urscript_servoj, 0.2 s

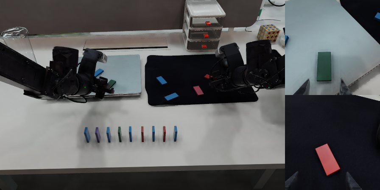R joints 0 111 57 18 -15 -12, 494 -244 37, 75 28 -59, 35 -94 -1, 53. L joints -14 107 55 16 15 9, 467 145 57, 69 -43 -59, -52 -86 2, 36. Camera -100 35 520, 74 -2 -68, -5 -100 -3
servoj([0.0032, 1.9377, 0.9914, 0.3085, -0.2683, -0.2034]) # right
rq_move(99) # right
servoj([-0.2419, 1.8707, 0.9657, 0.2874, 0.2597, 0.1611]) # left
rq_move(150) # left

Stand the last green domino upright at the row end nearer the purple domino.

servoj([0.0027, 1.9377, 0.9914, 0.3094, -0.2701, -0.2053]) # right
rq_move(95) # right
servoj([-0.2416, 1.8749, 0.9690, 0.2930, 0.2550, 0.1618]) # left
rq_move(146) # left
